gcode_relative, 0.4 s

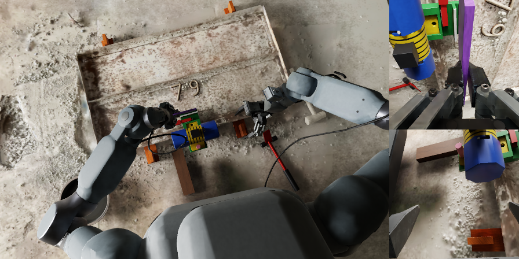R 296 -166 199, -21 63 -75, 97 5 -23, 101. L 386 48 244, 20 -41 -89, 98 6 19, 6. Camera 140 43 1331, 16 -3 -99, -21 -98 0

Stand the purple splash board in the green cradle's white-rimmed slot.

T1 G91 G1 X0.0 Y0.0 Z0.0 A0.0 B0.0 C0.0 S101.0
T2 G91 G1 X5.4 Y-18.3 Z-0.2 A-0.4 B4.6 C0.0 S0.0
